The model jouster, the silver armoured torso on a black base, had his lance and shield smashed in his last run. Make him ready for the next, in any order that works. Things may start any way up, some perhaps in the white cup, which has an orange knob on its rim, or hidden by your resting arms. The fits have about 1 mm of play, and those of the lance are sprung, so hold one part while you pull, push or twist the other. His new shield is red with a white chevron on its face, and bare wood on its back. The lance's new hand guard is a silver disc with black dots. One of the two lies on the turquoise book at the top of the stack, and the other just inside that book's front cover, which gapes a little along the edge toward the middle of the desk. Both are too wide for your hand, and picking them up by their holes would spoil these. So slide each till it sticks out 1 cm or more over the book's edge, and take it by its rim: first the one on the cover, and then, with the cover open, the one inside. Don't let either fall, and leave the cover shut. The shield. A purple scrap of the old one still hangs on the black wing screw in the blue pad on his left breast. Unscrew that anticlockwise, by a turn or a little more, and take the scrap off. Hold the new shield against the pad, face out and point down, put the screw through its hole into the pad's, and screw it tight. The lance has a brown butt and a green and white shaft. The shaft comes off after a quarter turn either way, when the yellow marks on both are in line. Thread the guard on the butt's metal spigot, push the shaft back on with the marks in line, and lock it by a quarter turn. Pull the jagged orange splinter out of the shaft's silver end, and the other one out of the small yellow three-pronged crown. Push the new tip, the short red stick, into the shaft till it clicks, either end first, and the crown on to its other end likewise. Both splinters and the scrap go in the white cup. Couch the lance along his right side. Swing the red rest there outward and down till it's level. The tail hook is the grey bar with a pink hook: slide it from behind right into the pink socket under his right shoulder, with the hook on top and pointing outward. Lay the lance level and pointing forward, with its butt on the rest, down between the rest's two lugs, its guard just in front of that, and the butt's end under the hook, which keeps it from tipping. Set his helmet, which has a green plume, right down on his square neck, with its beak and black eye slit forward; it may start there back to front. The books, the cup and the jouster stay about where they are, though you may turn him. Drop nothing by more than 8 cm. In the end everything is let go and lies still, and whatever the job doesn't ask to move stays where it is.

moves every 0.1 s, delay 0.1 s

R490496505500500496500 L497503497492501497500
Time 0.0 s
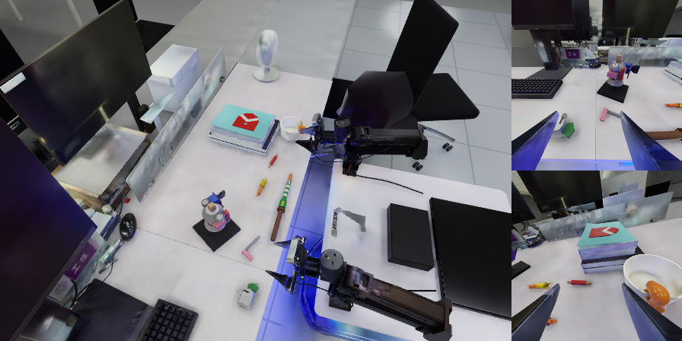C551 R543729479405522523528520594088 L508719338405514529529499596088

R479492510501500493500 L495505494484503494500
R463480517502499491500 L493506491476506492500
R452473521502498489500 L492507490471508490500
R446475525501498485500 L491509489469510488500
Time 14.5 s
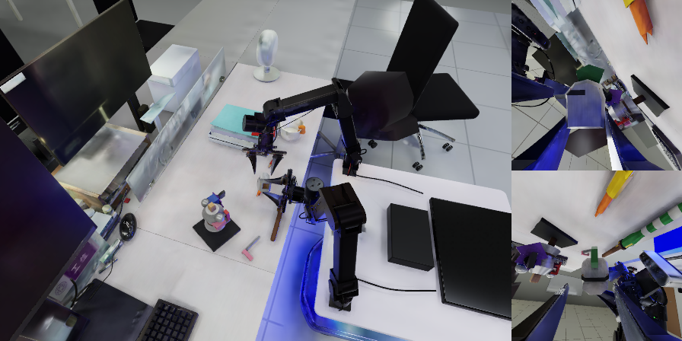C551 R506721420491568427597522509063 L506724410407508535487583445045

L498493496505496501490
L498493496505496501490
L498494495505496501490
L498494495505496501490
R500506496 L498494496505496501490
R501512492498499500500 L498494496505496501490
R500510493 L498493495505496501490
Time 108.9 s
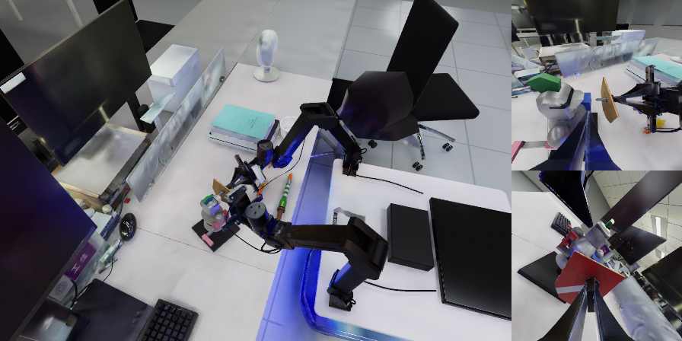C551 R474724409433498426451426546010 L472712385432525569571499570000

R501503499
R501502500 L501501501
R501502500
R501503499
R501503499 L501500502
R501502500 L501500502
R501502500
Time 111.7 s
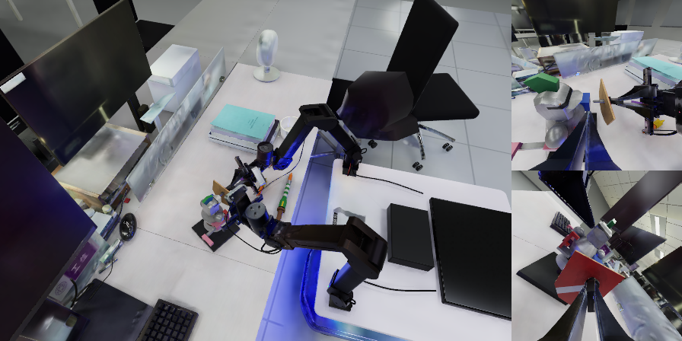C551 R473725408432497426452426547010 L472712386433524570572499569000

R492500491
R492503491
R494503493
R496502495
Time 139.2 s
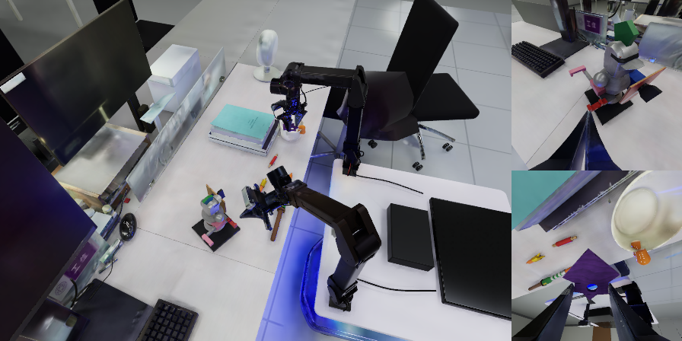C551 R539723486505597476577512563049 L485719373414547478475498597000

R509504519495508499490
R504508517495507500490
R501512523494509501490
R501514529495511501490
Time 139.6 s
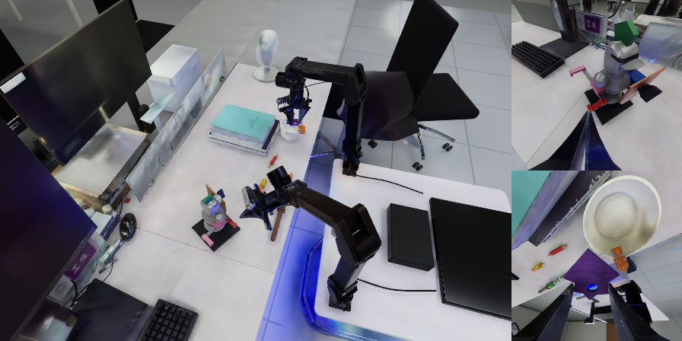C551 R543725495503595470585514551049 L485719373414547478475498597000

R499517525496509502490
R497519520496508502490
R497524513497505502490
R497525506498503502490
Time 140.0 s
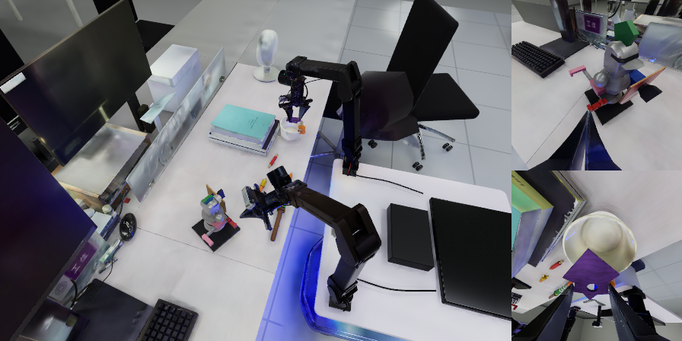C551 R543732505498594466590516540049 L485719373414547478475498597000

R496521502
R497513501
R498511500
R498511499
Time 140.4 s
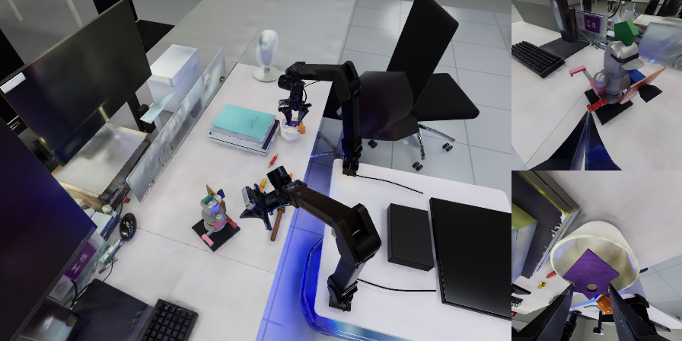C551 R543739507497594466591517539049 L485719373414547478475498597000

R498511498
R499510498
R499509498
R498506498
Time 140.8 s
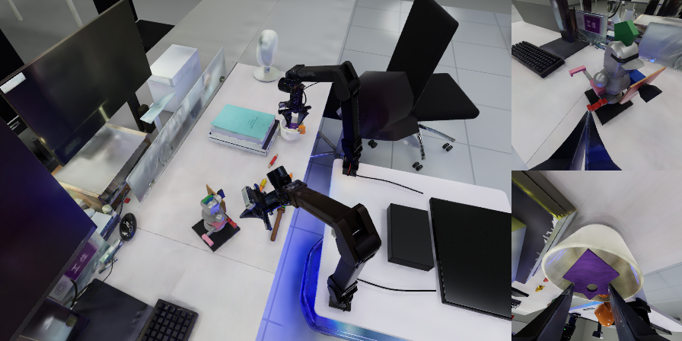C551 R543742507497594466591517539049 L485719373414547478475498597000

R498506498
R498508498
R499507498
R499504498
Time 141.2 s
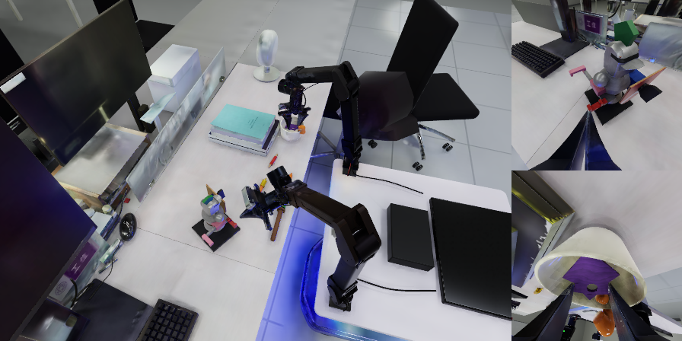C551 R543745507497594466591517539049 L485719373414547478475498597000

R498501497
R499501497
R499501497
R499501497
R498501498
R498500498
R499500498
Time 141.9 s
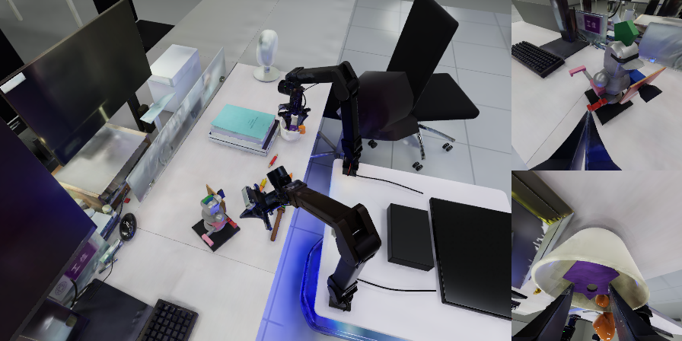C551 R543745507497594466591517539049 L485719373414547478475498597000

hold
hold
R499500498
hold
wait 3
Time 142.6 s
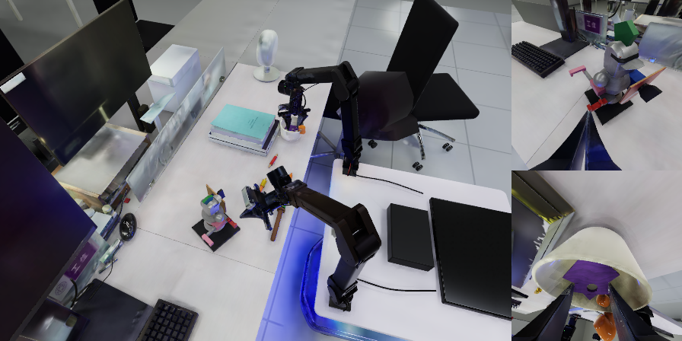C551 R543745506496594465591518538049 L485719373414547478475498597000

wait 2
R499501500499500500514
R498501500499500500511
R499501500500500500509
hold
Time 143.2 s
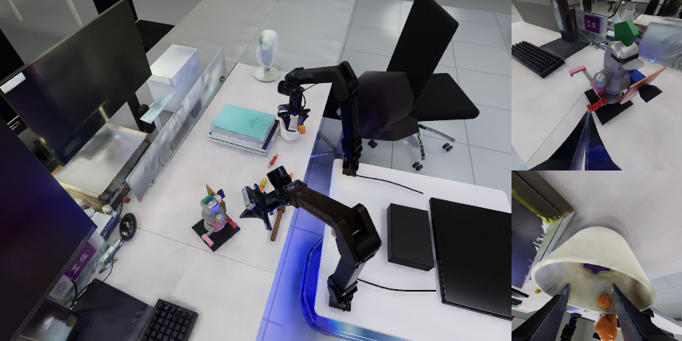C551 R542746506496593464591518538059 L485719373414547478474498597000

hold
hold
R500489501
R500477501
R500466499501498500500
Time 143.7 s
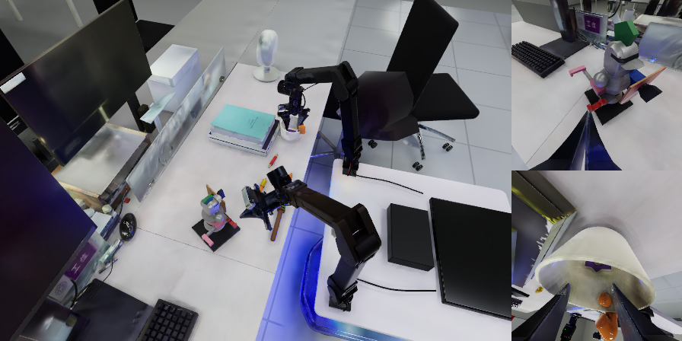C551 R542744506496593465590519538059 L485719373414547478474498597000

R501461498502497500500
R500473495508488501500
R497486493514480503500
R494496493519475504500
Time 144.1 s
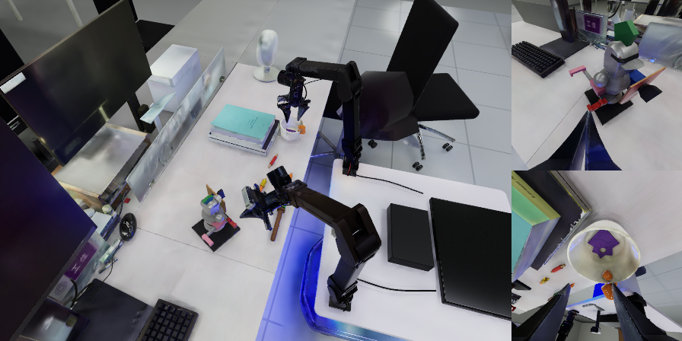C551 R541732505496595471587518547059 L485719373414547478474498597000

R491500495521473506500
R490501496522473506500
R490500497523473506500
R489500497524473506500
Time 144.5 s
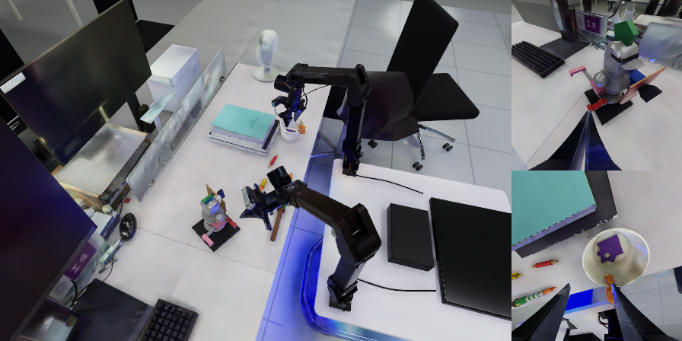C551 R538732501496600493564508577059 L485719373414547478474498597000

R488499497524473506500
R486499497525474506500
R485498497525475506500
R485498497526476506500
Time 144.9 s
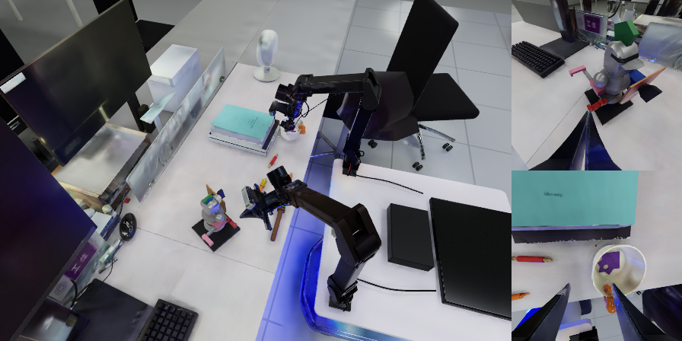C551 R534732498487597518534487593059 L485719373414547478474498597000

R484497497527477507500
R483496496528478507493
R482494496529479507493
R481493494530480508472
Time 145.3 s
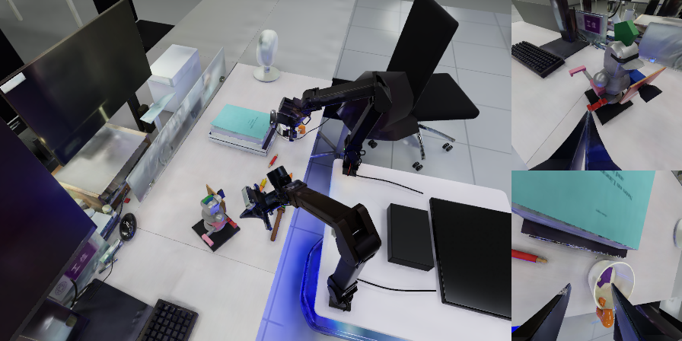C551 R530733494472587541506459591055 L485719373414547478474498597000

R481493493530481508476
R480492492531483509476
R479490491532485510488
R478489489533488512494
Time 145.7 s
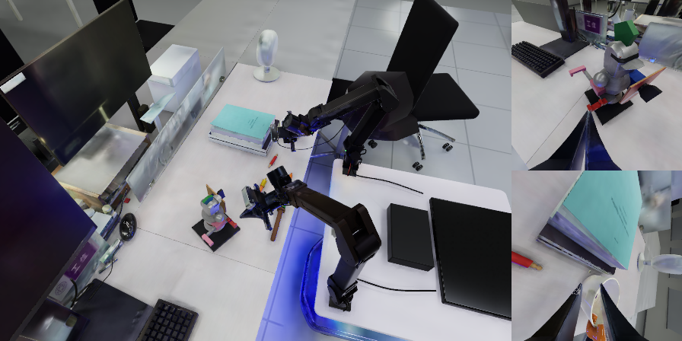C551 R524733489453566559488429569023 L485719373414547478474498597000

R477488487534490513500
R477487485532494513500
R477485483531497514500
R480485484524501513500
